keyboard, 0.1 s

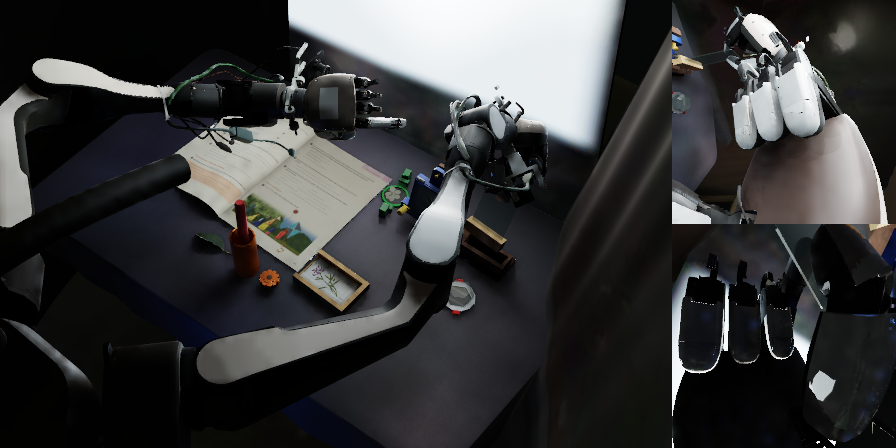R 292 951 812, -19 97 -13, -65 -23 -72, 2, tips 22 81 70, 23 55 76, 9 71 10, 26 66 -2, 39 65 -17. L 68 880 914, 59 80 -6, 75 -57 -33, 89, tips 33 -122 79, 29 -5 84, 25 -66 19, 40 -65 2, 52 -63 -12. Camera 1119, 0 79 62, 100 0 0

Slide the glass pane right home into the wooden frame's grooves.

R> a4 r11 s2 i2 e2 j3 x2 L> a7 f1 s7 k3 q2 l2 z5
